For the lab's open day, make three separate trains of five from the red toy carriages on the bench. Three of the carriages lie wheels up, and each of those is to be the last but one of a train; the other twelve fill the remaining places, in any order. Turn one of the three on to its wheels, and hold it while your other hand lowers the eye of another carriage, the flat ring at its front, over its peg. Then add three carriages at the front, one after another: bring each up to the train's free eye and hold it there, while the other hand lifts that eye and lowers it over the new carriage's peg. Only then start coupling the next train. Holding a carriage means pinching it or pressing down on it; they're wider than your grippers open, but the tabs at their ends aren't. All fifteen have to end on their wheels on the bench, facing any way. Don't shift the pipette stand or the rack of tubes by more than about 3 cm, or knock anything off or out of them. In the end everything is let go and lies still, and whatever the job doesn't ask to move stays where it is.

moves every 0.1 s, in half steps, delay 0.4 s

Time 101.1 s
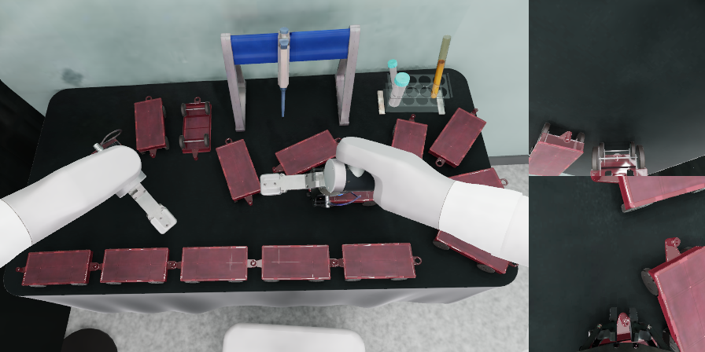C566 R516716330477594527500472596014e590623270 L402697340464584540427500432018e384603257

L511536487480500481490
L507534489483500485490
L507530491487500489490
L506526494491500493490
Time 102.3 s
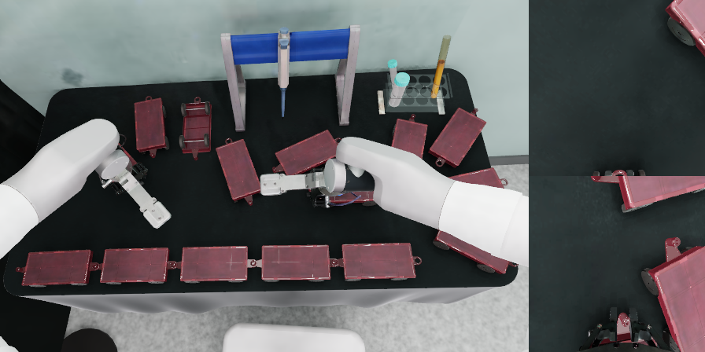C566 R516716330477594527500472596014e590623270 L406711335487598515427501432018e388607261

L504504496
L504504496
L504504496
L504504496
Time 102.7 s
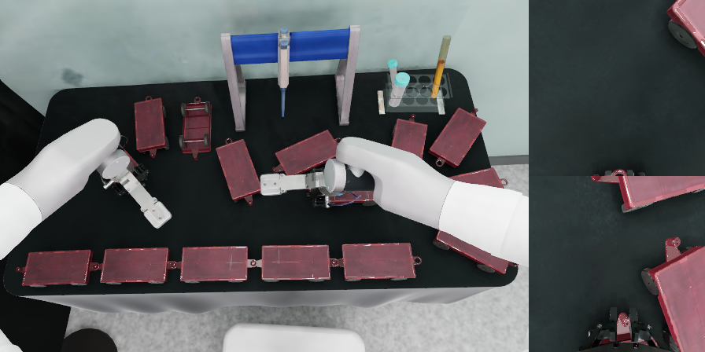C566 R516716330477594527500472596014e590623270 L406713334488598513427500432018e388608262

L502504498
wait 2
L502502498
L502502498
R500500500500502500518 L517490491500496500490
R500500500500502500518 L533478483500490500490
R498500500500500500515 L551480480500484500490
L561486479502482500490
L555494482502486500490
R496484502 L557496479502486498490
R494470502 L560496475502482500490
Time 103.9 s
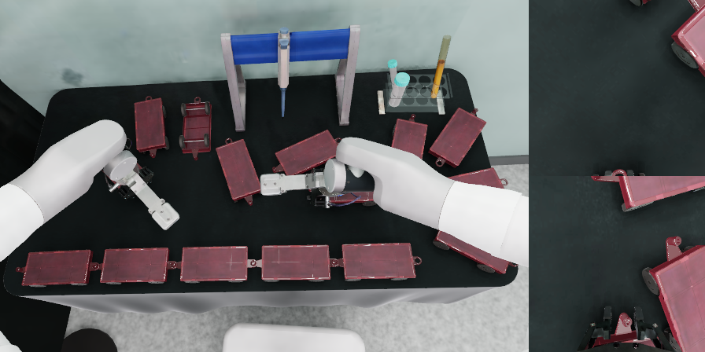C566 R516716330477594527501473596028e590623270 L411712331487599511431499428018e388608262

R494462502 L568496475500484500490
R496462496498502506500 L568496475500482500490
R497460490497504510500 L568496475502480500490
R499462488495504512500 L568498473502482500490
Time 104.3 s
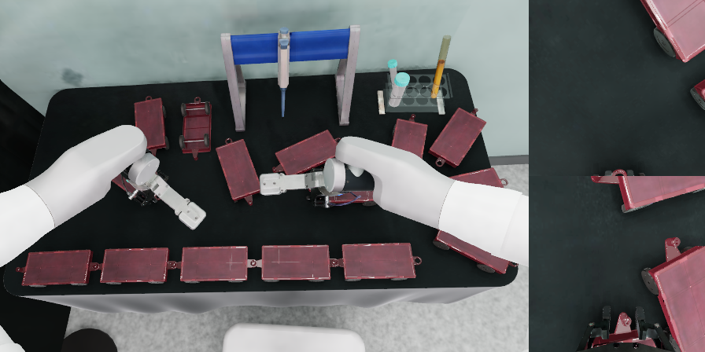C566 R515714329477594527501473596030e590622270 L422711326486598510441500419018e390608264

R503478482493504517500 L568498473500484500490e532492528
R504492478494506521500 L570498472500482498490e536490529
R508504473494508521500 L565494479502484500490
R506504469492508527500 L555502482502486502490
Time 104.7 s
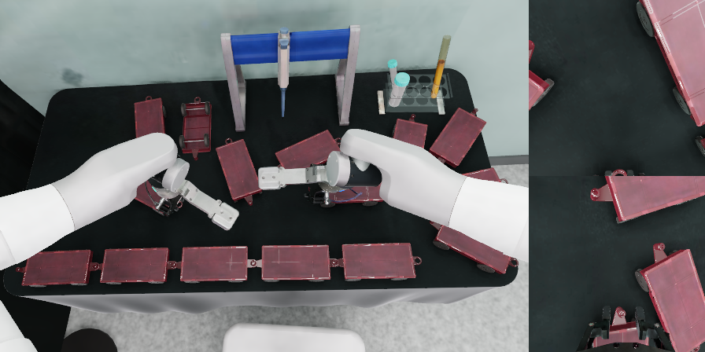C566 R514707328473593525503475597030e593620268 L435711320484598508454500411018e394609267

R507502465490508531500 L549510484502488500490
R510504477493506519500 L529508490500492500490
R506504479495506518500 L514506495
R500500476496506526500 L508508501
